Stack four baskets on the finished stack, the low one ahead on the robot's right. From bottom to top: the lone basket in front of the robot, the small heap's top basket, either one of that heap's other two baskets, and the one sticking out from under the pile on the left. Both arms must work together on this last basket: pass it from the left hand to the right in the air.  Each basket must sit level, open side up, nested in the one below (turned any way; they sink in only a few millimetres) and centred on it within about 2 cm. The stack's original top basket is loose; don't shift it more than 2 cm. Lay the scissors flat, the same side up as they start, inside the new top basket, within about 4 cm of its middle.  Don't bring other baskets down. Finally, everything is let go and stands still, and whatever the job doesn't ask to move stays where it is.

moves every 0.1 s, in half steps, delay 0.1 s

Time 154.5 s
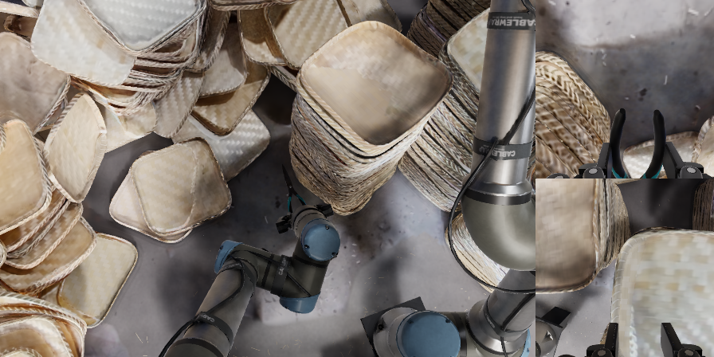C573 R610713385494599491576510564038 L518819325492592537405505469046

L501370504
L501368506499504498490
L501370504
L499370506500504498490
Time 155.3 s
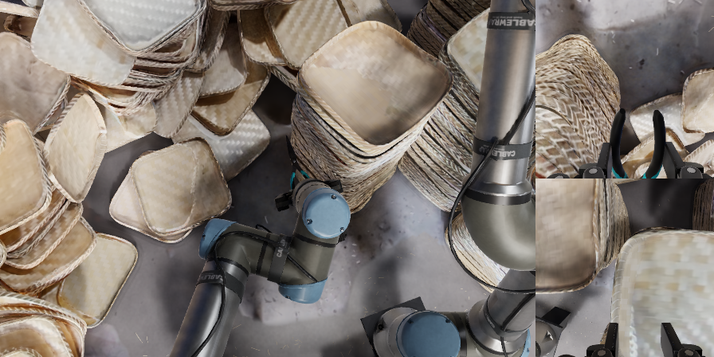C573 R610713385494599491576510564038 L518772326495593536404505473046

L503370507
L503370507498504500490
L513372515499506498490
L520376519499508498490
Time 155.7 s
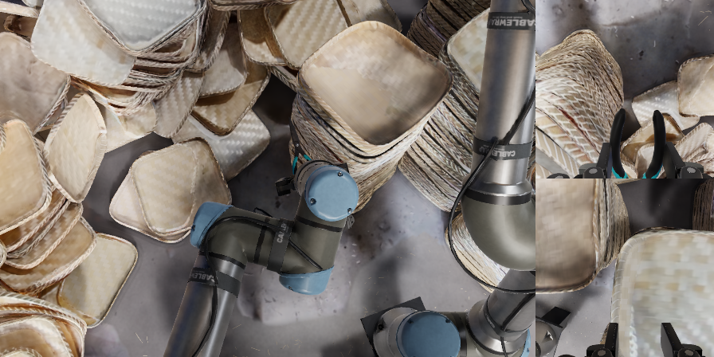C573 R610713385494599491576510564038 L519748328496594535403505475046

L534380530499510498490
L543388537498510500490
L556394544496512499490
L559398547496512499490
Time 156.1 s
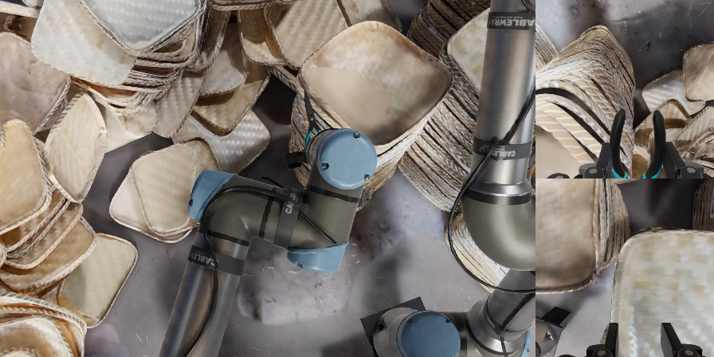C573 R610713385494599491576510564038 L525729333498594534402505481046

L557410544496512499490
L550420540496510499490
L531454524496506499490
L514480511
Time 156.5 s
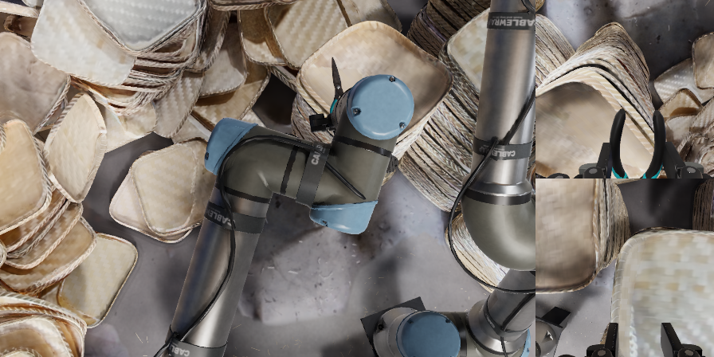C573 R610713385494599491576510564038 L534713341501595532401505487046

hold
hold
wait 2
L528540539
L586632616502498500490
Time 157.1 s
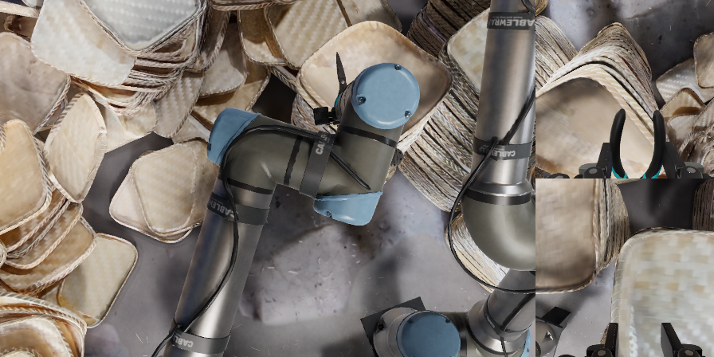C573 R610713385494599491576510564038 L535713342501595531401505488045

L639722672504498501490
L601670620
L568622569
L525546524
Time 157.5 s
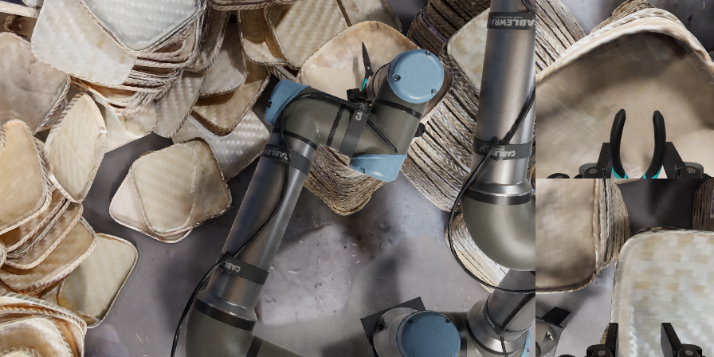C573 R610713385494599491576510564038 L553742365501595532401505487045

L520536519
hold
hold
hold
L498500500502498500522
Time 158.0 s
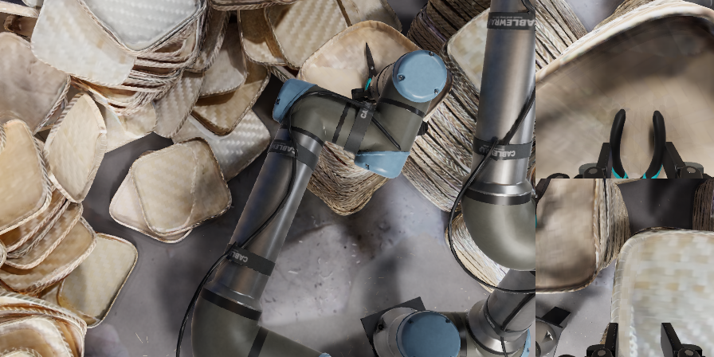C573 R610713385494599491576510564038 L556747367501595532401505487045

L500498500502498500522
L500498498500500498522
L500496498500500498515
hold
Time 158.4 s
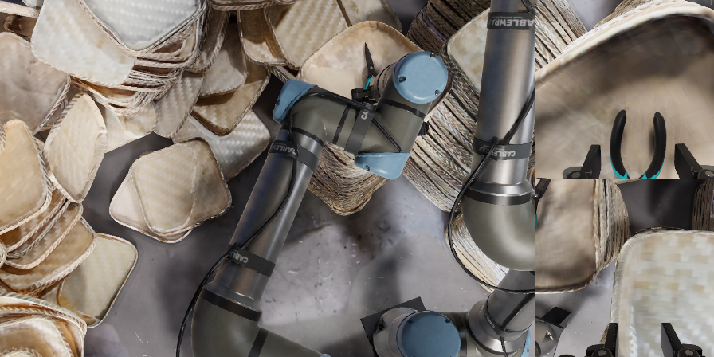C573 R610713385494599491576510564038 L556747367501594533401506486066

hold
L497474495
L494450490
L481422469
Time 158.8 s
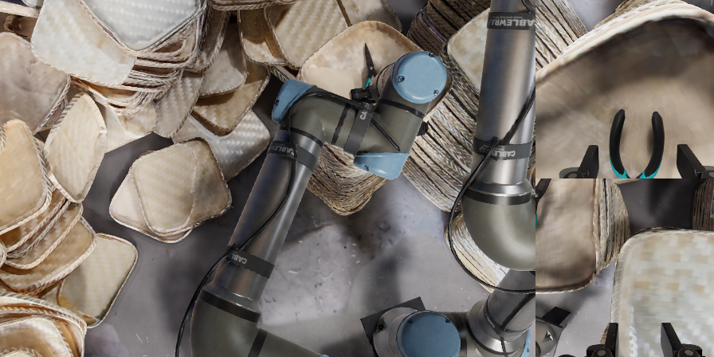C573 R610713385494599491576510564038 L556745367501594533401506486067

L469414450
L458406433
L458410433
L461418438
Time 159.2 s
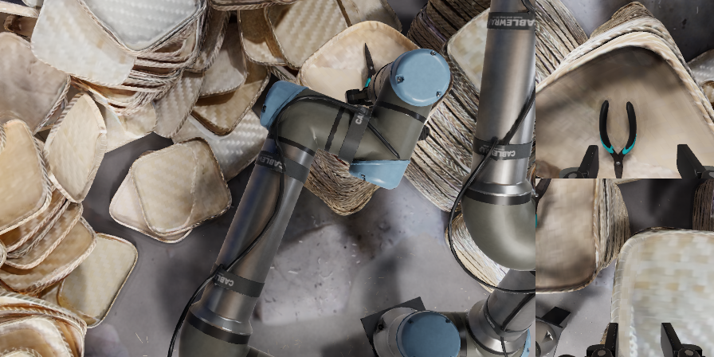C573 R610713385494599491576510564038 L549727356501594533401506486067

L466428445
L479458466
L491482488
hold
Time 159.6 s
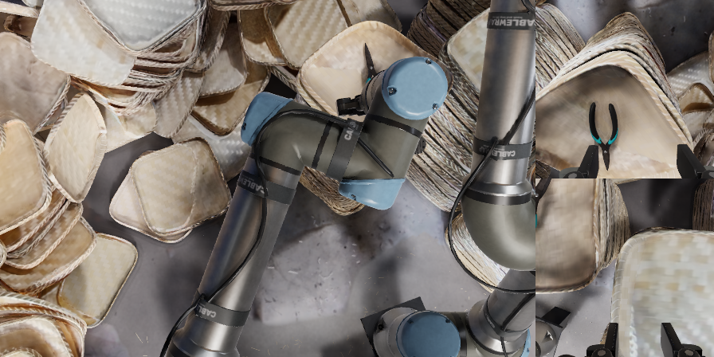C573 R610713385494599491576510564038 L545718349501594533401506486067

hold
hold
hold
hold
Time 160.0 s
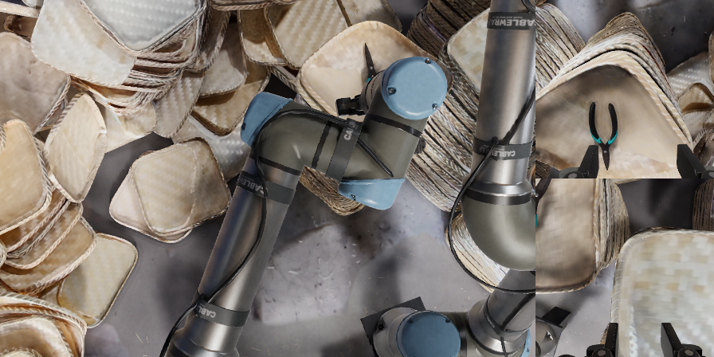C573 R610713385494599491576510564038 L545718349501594533401506486067

hold
hold
hold
hold
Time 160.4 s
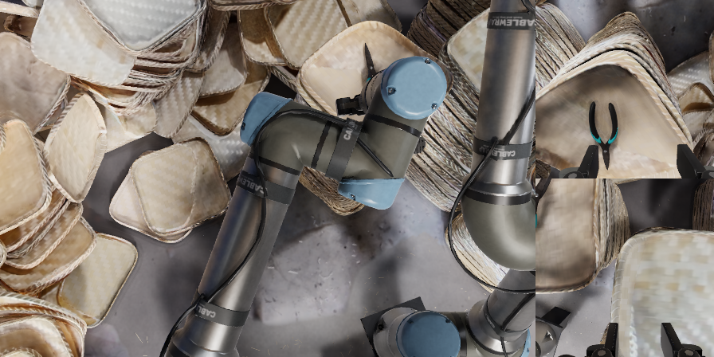C573 R610713385494599491576510564038 L545718349501594533401506486067

hold
hold
hold
hold
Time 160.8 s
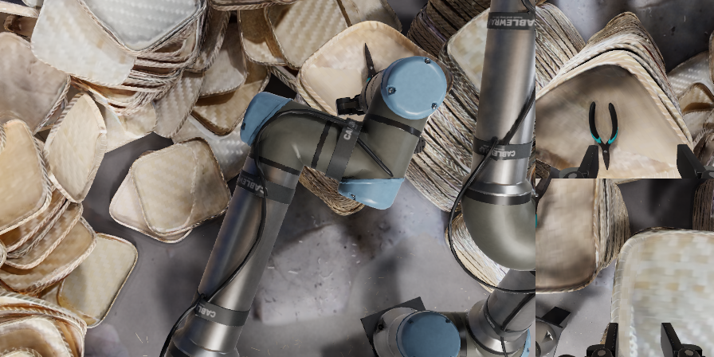C573 R610713385494599491576510564038 L545718349501594533401506486067

done
